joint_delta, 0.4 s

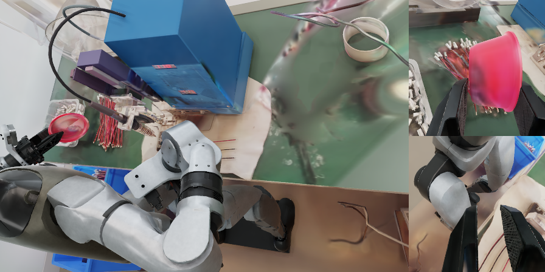R joints 37 -81 -17 -31 17 -38 71, 60 -148 127, -28 62 -73, 75 62 23, 19. L joints 42 35 39 -39 -47 30 -46, 170 204 128, 74 -53 -42, -47 -85 24, 35. Camera -3 -550 722, 23 47 -85, 11 -88 -46

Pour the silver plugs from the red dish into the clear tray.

R500500500500500500500501 L495517458478462559519493
